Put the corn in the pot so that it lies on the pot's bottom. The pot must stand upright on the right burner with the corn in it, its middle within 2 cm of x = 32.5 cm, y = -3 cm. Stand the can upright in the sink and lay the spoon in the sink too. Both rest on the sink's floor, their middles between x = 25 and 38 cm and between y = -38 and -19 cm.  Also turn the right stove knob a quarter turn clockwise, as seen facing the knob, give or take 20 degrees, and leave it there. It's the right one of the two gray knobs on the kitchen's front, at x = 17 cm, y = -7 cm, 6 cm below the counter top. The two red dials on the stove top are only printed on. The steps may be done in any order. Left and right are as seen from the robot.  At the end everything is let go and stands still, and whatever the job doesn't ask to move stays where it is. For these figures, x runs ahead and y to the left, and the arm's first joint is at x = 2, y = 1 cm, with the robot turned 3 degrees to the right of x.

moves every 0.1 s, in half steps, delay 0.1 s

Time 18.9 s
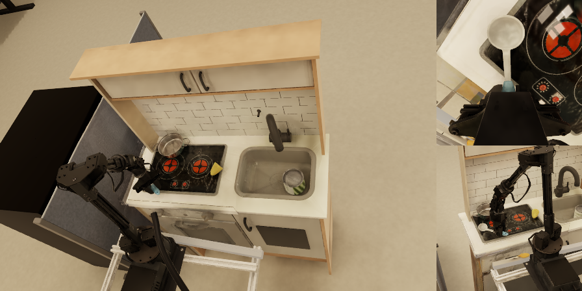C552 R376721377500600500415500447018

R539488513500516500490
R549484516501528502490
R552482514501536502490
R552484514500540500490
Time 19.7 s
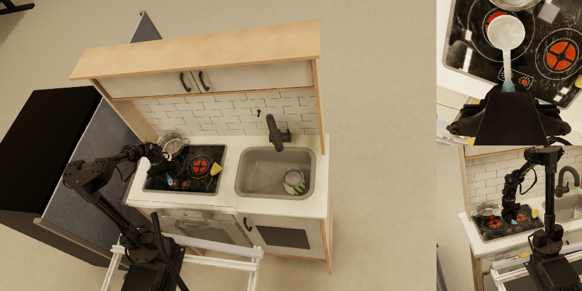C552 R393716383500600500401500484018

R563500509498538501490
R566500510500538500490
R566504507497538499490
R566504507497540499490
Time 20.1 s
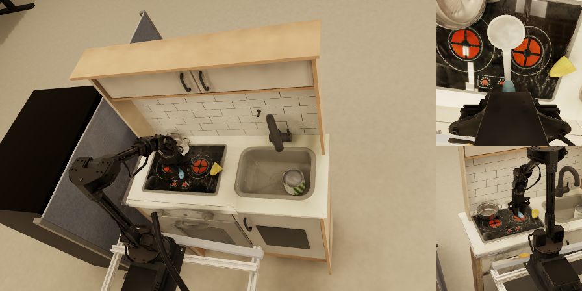C552 R407713387501600502401501513018

R568504506498540501490
R567506504497538502490
R569508503498540501490
R569510501498540501490
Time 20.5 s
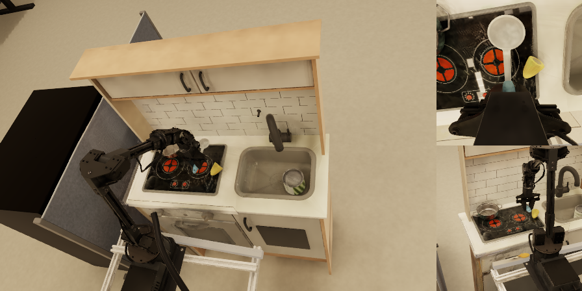C552 R418713389501600502407501537018

R573512496497538502490
R577512493498538501490
R550514492498524501490
R547514489497522502490
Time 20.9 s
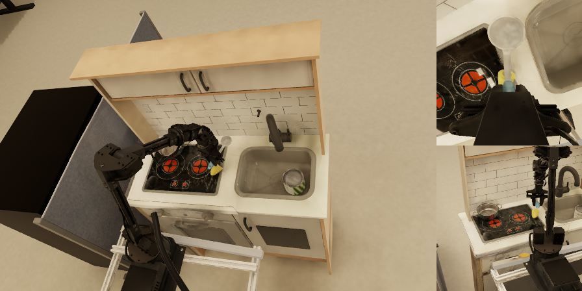C552 R432714389502600502419500559018

R561516487497528502490
R555514489498524501490
R556522483498526501490
R563526483498532501490
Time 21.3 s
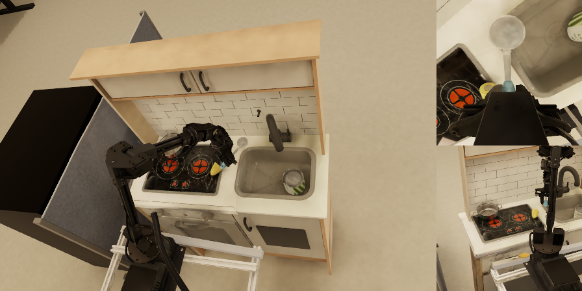C552 R442715388502600501430500571018

R548522486498524501490
R543530486498526501490
R550538492498534501490
R544552495498538501490
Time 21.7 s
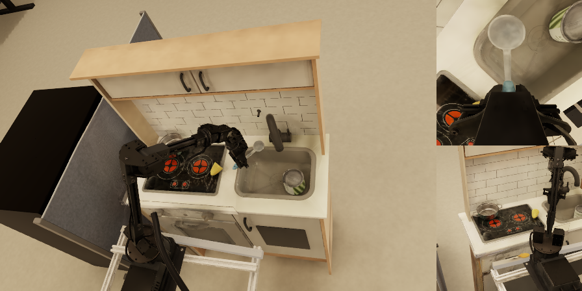C552 R454719387502600501449500586018

R534560494499538503490
R521570496499532503490
R514570500501526502490
R507562500499520503490
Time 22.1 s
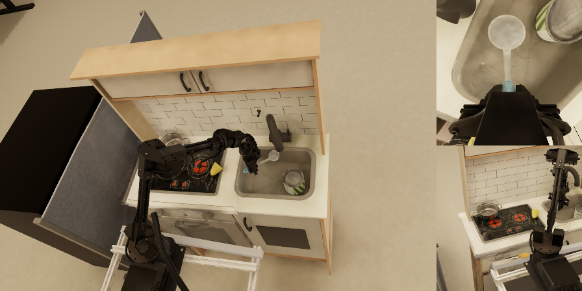C552 R459729386501600499468501595018

R503540498498512501490
R502534499
R502534499503504501490
R502534499
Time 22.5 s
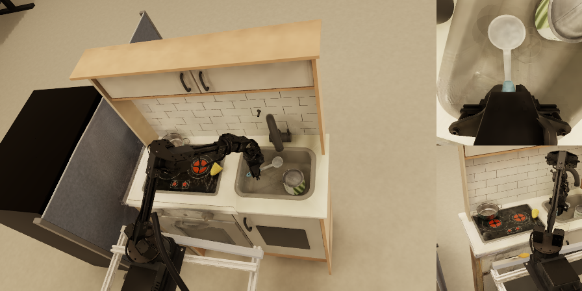C552 R459736386501600499475502597018

R501530497
R502526499500504500490
R502520499
R500520500
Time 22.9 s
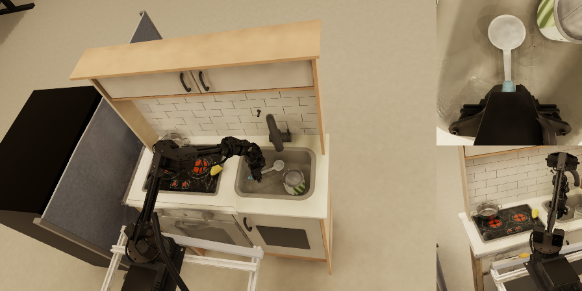C552 R459740386500600498476502597018

R500522500
R502524499
R499520498
R500512500502502499514
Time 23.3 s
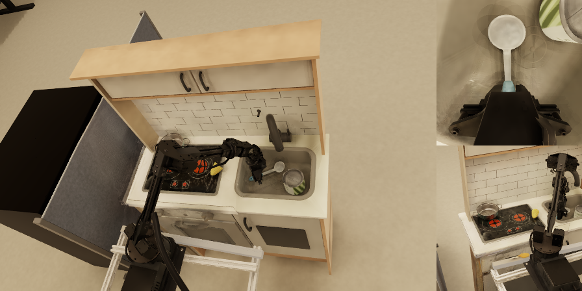C552 R460743386500600498477502597018

R500508500502502499514
R501508497501500502511
R501506497
R501508497
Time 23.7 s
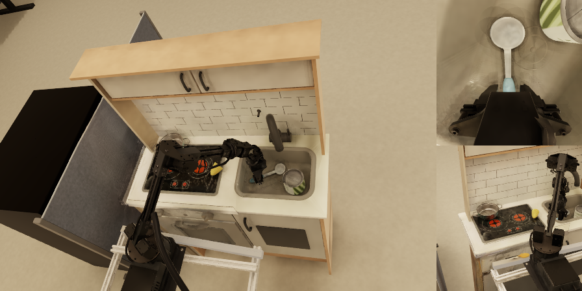C552 R460743386501600499477502597030

R502506499
R499506498
hold
hold
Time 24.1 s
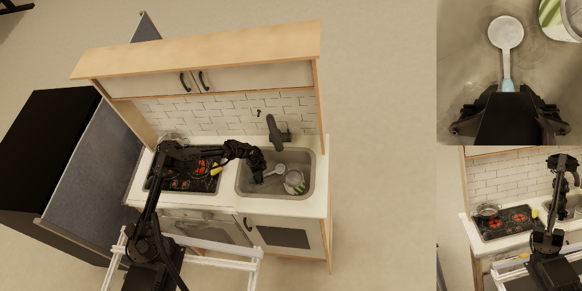C552 R460744386500600499478501598030

hold
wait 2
R501470502
R502440503
R486410504500488500500
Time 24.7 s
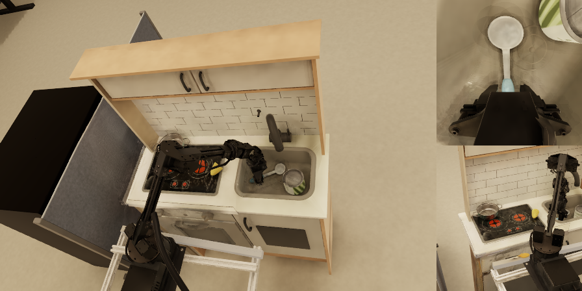C552 R460741386500600499478501597030

R474386507501476497500
R444398512499466498500
R421414518500460500500
R411442517498464501522
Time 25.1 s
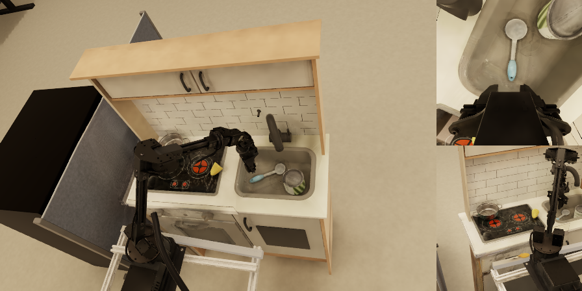C552 R452721388501600500459500591030

R419462514497470499522
R430476509498474501512
R438484504498478501500
R449488502498480501500
